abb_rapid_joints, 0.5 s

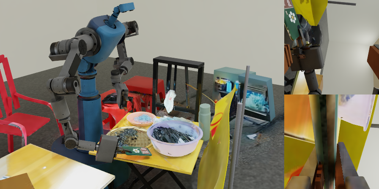R joints -46 34 -63 -119 63 88, 342 -436 59, 83 49 -27, 23 14 96, 6. L joints 40 101 -70 -107 -34 -9, 237 -182 214, 59 -79 -14, 14 -6 99, 60. Camera 905 -1736 895, -32 88 -34, 94 35 0
T_ROB_R: MoveAbsJ [-46.4,34.4,-63.1,-119.3,62.7,87.6], vmax, fine, tool0;
T_ROB_R: g_MoveTo 6.1;
T_ROB_L: MoveAbsJ [39.9,100.6,-70.2,-106.6,-33.8,-8.7], vmax, fine, tool0;
T_ROB_L: g_MoveTo 60.0;

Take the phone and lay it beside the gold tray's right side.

T_ROB_R: MoveAbsJ [-46.6,40.8,-52.9,-121.1,64.9,91.0], vmax, fine, tool0;
T_ROB_R: g_MoveTo 18.3;
T_ROB_L: MoveAbsJ [39.9,100.6,-69.9,-106.5,-33.7,-8.5], vmax, fine, tool0;
T_ROB_L: g_MoveTo 59.4;
